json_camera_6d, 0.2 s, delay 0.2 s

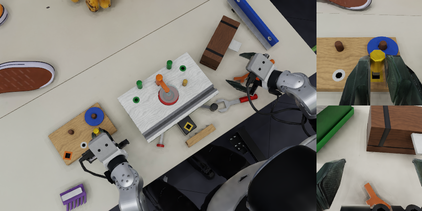R 229 -108 768, -69 -34 64, 49 -87 6, 82. L -165 72 710, -56 -62 55, 80 -58 16, 16. Camera 771, 1 -25 -97
{"right": {"position": [0.229, -0.108, 0.768], "rotation": [-0.538, -0.355, -0.764, 0.485, -0.872, 0.063], "gripper": 0.082}, "left": {"position": [-0.165, 0.072, 0.710], "rotation": [-0.221, -0.525, -0.822, 0.800, -0.580, 0.155], "gripper": 0.016}}

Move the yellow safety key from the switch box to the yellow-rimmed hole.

{"right": {"position": [0.228, -0.108, 0.768], "rotation": [-0.538, -0.354, -0.765, 0.485, -0.872, 0.063], "gripper": 0.082}, "left": {"position": [-0.164, 0.076, 0.716], "rotation": [-0.225, -0.524, -0.821, 0.800, -0.581, 0.151], "gripper": 0.000}}
